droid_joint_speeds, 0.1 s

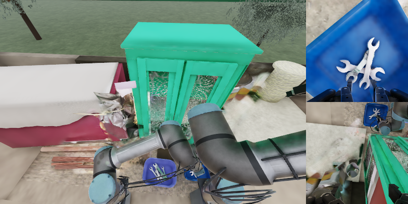R joints 1 -115 75 -52 -61 -89, 267 -529 996, 49 -1 -87, -1 100 -2, 88. L joints 16 -17 80 -150 -104 -208, 250 -322 99, -24 -1 -97, -69 -70 18, 35. Camera -83 63 1327, 68 0 -73, 0 -100 0

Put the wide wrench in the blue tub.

[0.00, 0.00, 0.00, 0.00, 0.00, 0.00, 0.00, 0.05, -0.26, 0.92, -0.85, 0.07, -0.62, 0.60]
